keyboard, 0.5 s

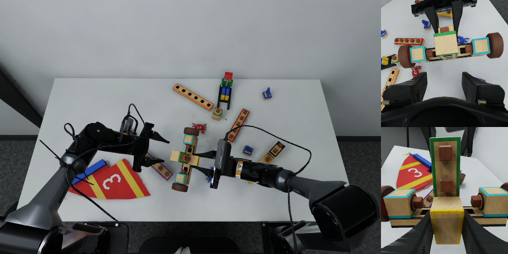R 29 746 228, -91 31 27, 20 -25 95, 31. L -81 703 248, 70 71 9, -26 38 -89, 53. Camera 884, 1 91 42, 100 -1 0

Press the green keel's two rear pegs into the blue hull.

R> x15 L> d14 s5 k5 q2 l4 x1
